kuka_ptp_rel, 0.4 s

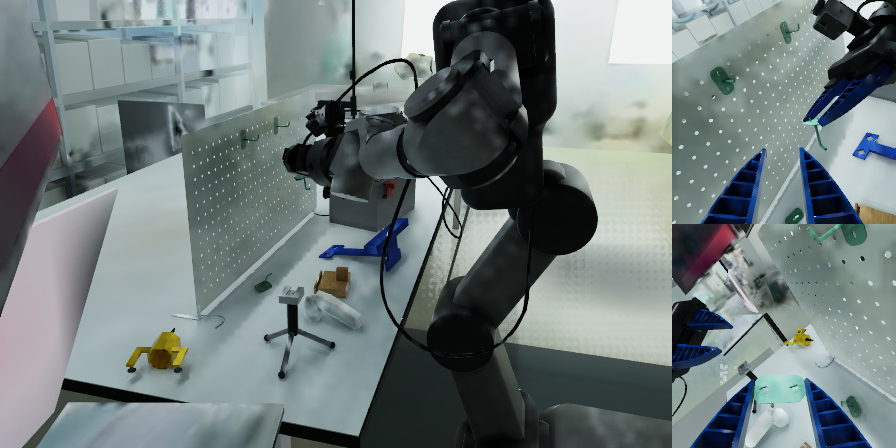R joints -17 -42 29 -102 62 -39 36, 370 13 244, 30 94 -14, 80 -33 -50, 43. L joints 5 77 -26 -135 -59 3 0, 347 110 290, 62 -74 -25, -78 -55 -31, 29. Camera -49 1175 575, 27 -90 -34, -96 -29 0

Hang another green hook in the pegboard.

R: PTP_REL {A1 4.33, A2 8.41, A3 -0.22, A4 -0.88, A5 -8.03, A6 7.19, A7 10.36}
R: GRIP(0.0)
L: GRIP(29.7)
